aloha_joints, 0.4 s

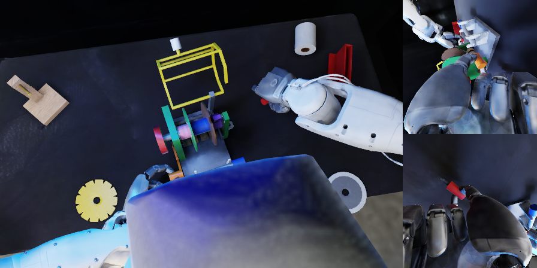R joints 77 -54 -12 98 -124 16 -12, 455 -197 45, 15 -20 -97, -91 -41 -5, 16, tips -44 -82 199, -43 -108 199, -26 -75 100, -5 -78 94, 13 -85 83. L joints 49 -66 -19 125 -40 -59 1, 266 96 61, 29 -85 -44, 64 52 -57, 19, tips -41 82 194, -42 112 196, -25 76 99, -4 79 94, 15 84 84. Camera 175 37 814, 25 -3 -97, -13 -99 0
[0.856, -1.155, -0.338, 2.180, -0.697, -1.032, 0.013, 0.20, -0.041, 0.082, 0.194, -0.042, 0.112, 0.196, -0.025, 0.076, 0.099, -0.004, 0.079, 0.094, 0.015, 0.084, 0.084, 1.338, -0.950, -0.202, 1.714, -2.165, 0.275, -0.214, 0.17, -0.044, -0.082, 0.199, -0.043, -0.108, 0.199, -0.026, -0.075, 0.100, -0.005, -0.078, 0.094, 0.013, -0.085, 0.083]

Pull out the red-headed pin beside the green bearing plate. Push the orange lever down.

[0.770, -1.168, -0.246, 2.179, -0.751, -1.016, -0.040, 0.01, -0.041, 0.082, 0.194, -0.042, 0.111, 0.196, -0.025, 0.076, 0.099, -0.004, 0.079, 0.094, 0.015, 0.084, 0.084, 1.314, -0.868, -0.257, 1.647, -2.264, 0.307, -0.283, 0.00, -0.044, -0.082, 0.199, -0.043, -0.108, 0.199, -0.026, -0.075, 0.100, -0.005, -0.078, 0.094, 0.013, -0.085, 0.083]
